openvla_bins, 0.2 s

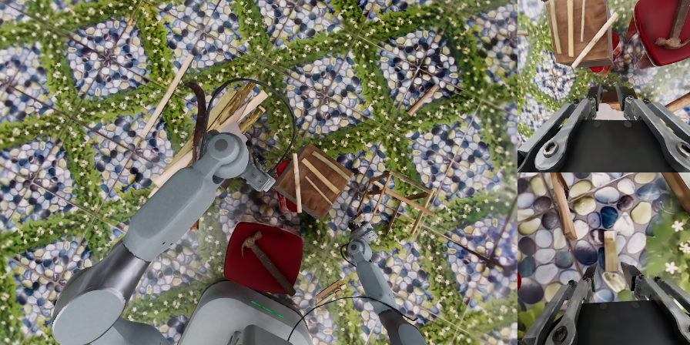R 526 274 1287, 31 -22 93, 66 75 -3, 43. L 9 3 779, 27 13 96, -63 77 7, 28. Camera 1317, 1 -6 -100

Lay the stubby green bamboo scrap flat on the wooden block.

129 127 132 127 128 128 88 128 128 128 128 128 128 72
